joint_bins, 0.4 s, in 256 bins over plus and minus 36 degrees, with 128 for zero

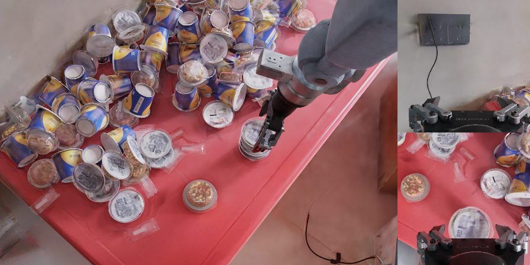R joints -91 -63 3 117 114 3 -16, 367 -382 79, 24 13 -96, 51 -86 0, 91. L joints 57 -44 -18 -131 -58 34 -33, 541 201 231, 94 -17 -28, -18 -98 0, 104. Camera 134 49 892, 35 -37 -86, -73 -69 0

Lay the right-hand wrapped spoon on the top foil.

139 124 123 130 128 124 121 216 128 128 128 128 128 128 128 255
